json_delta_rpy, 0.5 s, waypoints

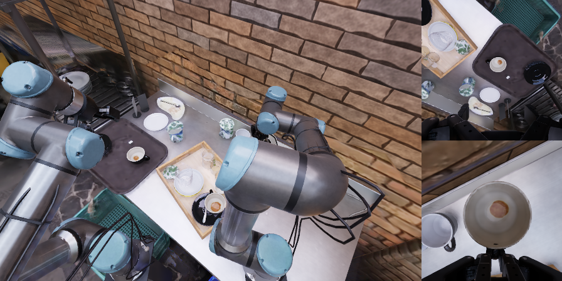R 490 -272 141, -4 8 -100, -89 -45 0, 14. L 370 317 432, 49 -2 -87, 1 100 -2, 88. Camera -129 -56 958, 62 1 -79, 2 -100 1

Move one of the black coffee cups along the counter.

{"right": {"position": {"x": -124.5, "y": -142.0, "z": -56.3}, "rotation": {"roll": -0.1, "pitch": -0.2, "yaw": 26.6}, "grip": 0.00}}
